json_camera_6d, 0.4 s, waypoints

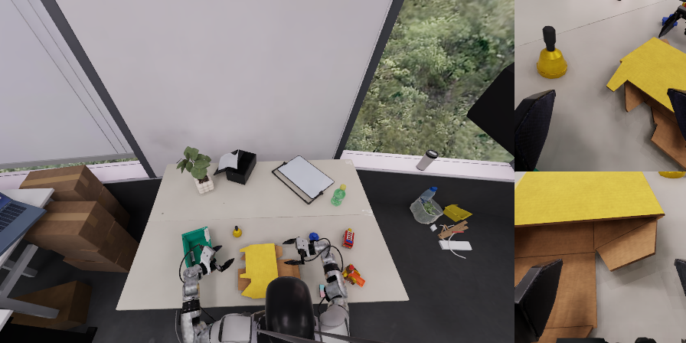R 131 374 999, -93 24 29, 1 -74 67, 84. L -136 358 944, 70 -25 67, 70 38 -60, 84. Camera 1039, -1 -65 -76
{"right": {"position": [0.131, 0.374, 0.999], "rotation": [-0.376, -0.623, -0.686, 0.013, -0.744, 0.668], "gripper": 0.084}, "left": {"position": [-0.136, 0.358, 0.944], "rotation": [0.107, -0.889, -0.445, 0.703, 0.384, -0.599], "gripper": 0.084}}

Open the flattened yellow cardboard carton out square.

{"right": {"position": [0.070, 0.389, 1.020], "rotation": [-0.383, -0.618, -0.687, 0.023, -0.749, 0.662], "gripper": 0.084}, "left": {"position": [-0.136, 0.358, 0.944], "rotation": [0.107, -0.889, -0.445, 0.703, 0.384, -0.599], "gripper": 0.084}}
